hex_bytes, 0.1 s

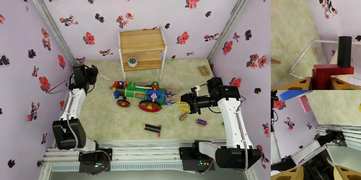R 208 662 315, -88 47 8, 41 83 -39, 31. L -269 722 582, 16 53 84, 29 -83 47, 18. Camera 961, -2 85 53, 100 2 0

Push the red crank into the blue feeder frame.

7C97F58027F8804791A8D78F81F7BA7C980A7D3FFF
